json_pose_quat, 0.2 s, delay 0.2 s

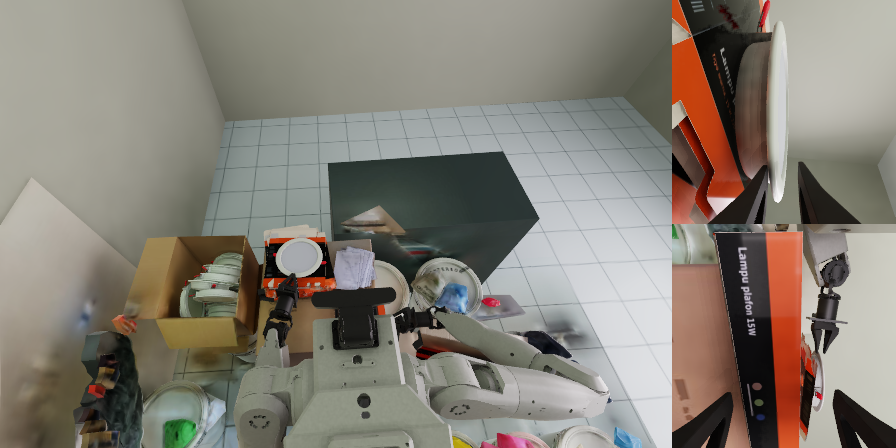R 267 -160 25, -2 100 3, 1 -3 100, 68. L 415 184 145, 96 -24 -13, 13 -3 99, 21. Camera -102 45 1220, 57 -2 -82, -6 -100 -2
{"right": {"position": [0.267, -0.160, 0.025], "rotation": [0.011, 0.003, -0.696, -0.718], "gripper": 0.068}, "left": {"position": [0.415, 0.184, 0.145], "rotation": [0.519, 0.594, 0.463, 0.405], "gripper": 0.021}}

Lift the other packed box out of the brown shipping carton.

{"right": {"position": [0.272, -0.212, 0.015], "rotation": [0.010, -0.068, -0.732, -0.678], "gripper": 0.070}, "left": {"position": [0.387, 0.190, 0.142], "rotation": [0.527, 0.606, 0.451, 0.389], "gripper": 0.061}}
